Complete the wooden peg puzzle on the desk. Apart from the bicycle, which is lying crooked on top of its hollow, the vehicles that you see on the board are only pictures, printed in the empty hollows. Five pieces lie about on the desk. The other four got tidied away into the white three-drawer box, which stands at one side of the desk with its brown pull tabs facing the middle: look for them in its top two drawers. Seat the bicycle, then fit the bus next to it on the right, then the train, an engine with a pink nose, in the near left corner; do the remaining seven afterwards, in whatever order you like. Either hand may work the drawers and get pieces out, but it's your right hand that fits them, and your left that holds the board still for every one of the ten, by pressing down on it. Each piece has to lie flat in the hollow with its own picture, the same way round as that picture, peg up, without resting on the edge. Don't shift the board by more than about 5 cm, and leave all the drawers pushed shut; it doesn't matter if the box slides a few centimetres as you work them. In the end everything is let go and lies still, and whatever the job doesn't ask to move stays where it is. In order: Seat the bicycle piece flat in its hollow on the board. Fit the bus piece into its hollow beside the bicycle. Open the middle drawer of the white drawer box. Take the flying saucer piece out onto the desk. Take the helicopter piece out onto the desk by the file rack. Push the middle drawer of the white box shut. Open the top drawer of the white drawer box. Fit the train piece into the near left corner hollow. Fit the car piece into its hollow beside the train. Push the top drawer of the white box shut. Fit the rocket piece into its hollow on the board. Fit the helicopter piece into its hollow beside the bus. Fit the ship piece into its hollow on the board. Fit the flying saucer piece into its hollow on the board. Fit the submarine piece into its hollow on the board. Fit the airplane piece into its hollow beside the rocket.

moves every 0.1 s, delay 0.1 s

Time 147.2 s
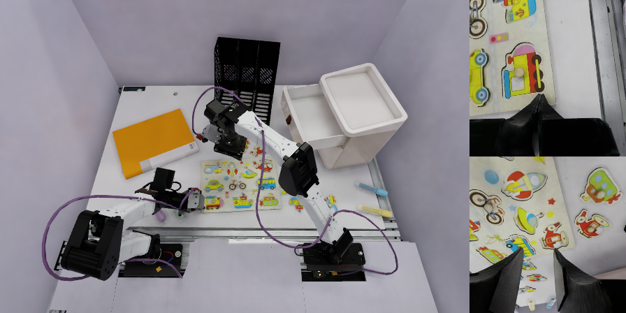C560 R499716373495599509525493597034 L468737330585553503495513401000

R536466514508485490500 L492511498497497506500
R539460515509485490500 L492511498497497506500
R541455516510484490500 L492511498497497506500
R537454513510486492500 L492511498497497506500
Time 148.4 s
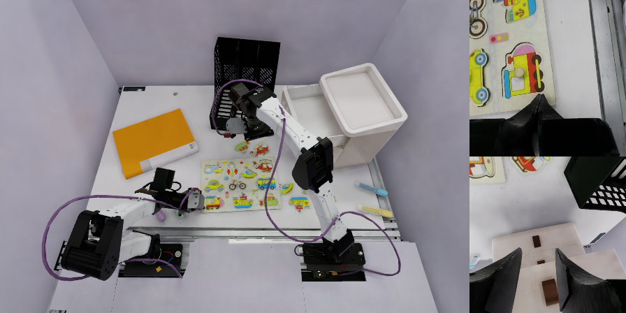C560 R526704391516595526481478596038 L468737330585553503495513401000

R542469513508487492500 L492511498497497506500
R541473514509491496500 L492511498498497506500
R543475512508495499500 L492511498497497506500
R544474510508496501500 L492511498497497506500
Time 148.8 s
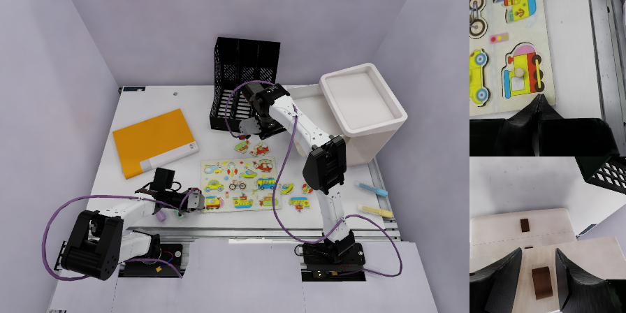C560 R539703395522594528469480593038 L468737330585553503495513401000

R533473508508497502500 L491511498497497506500
R534473507508497502500 L492511498498497506500
R534474506507497502500 L492511498497497506500
R527476503506497502500 L492511498497497506500
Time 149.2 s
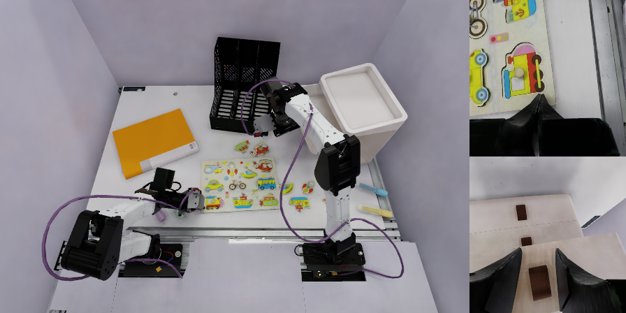C560 R551702398522593529468479592038 L468737330585553503495513401000

R533476504506498502500 L492511498497497506500
R535476505506498503500 L492511498498497506500
R528477502506498503500 L492511498498497506500
R532476503506498502500 L491511498497497506500
